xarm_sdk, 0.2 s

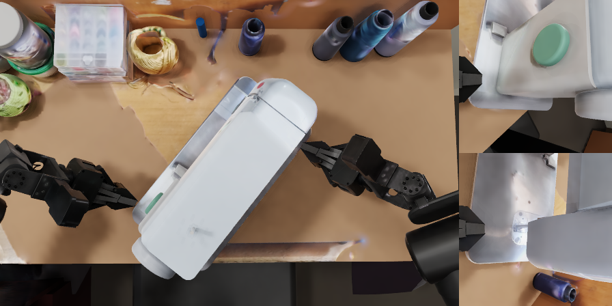R 360 -186 115, 38 62 -68, 85 -53 -1, 0. L 270 165 111, -27 -70 -67, -88 46 -13, 0. Camera 310 0 854, 6 -4 -100, -1 -100 4
right.set_servo_cartesian([359.9, -185.7, 114.8, -178.9, -46.9, 57.4])
right.set_gripper_position(0)
left.set_servo_cartesian([270.2, 164.8, 110.9, -169.3, -47.4, -125.7])
left.set_gripper_position(0)

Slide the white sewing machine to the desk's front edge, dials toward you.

right.set_servo_cartesian([346.9, -203.8, 98.4, -177.8, -44.5, 55.1])
left.set_servo_cartesian([286.3, 174.9, 89.2, -169.5, -46.9, -125.9])
